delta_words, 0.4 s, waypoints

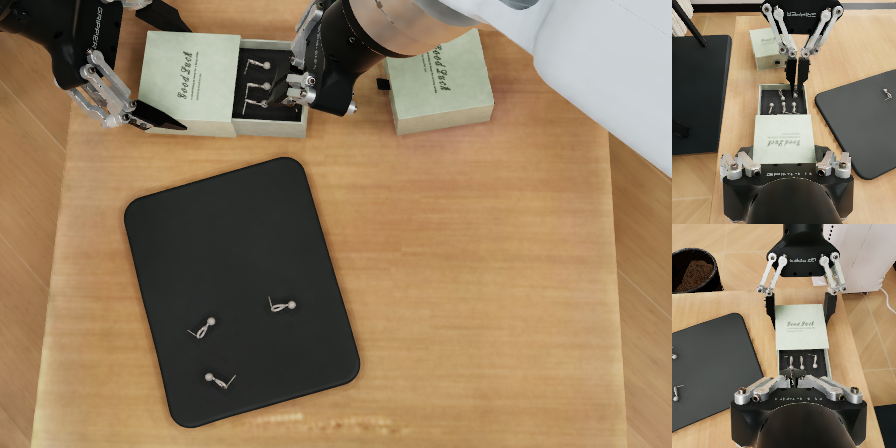R -75 649 296, -49 87 5, 10 0 99, 5. L -152 669 320, 57 82 -4, -7 0 -100, 78. Camera 1160, -4 96 28, 100 4 0

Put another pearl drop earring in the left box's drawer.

R right 2 down 8 away 1 tipaway 0 open 15 L near 1 tipaway 0 close 8
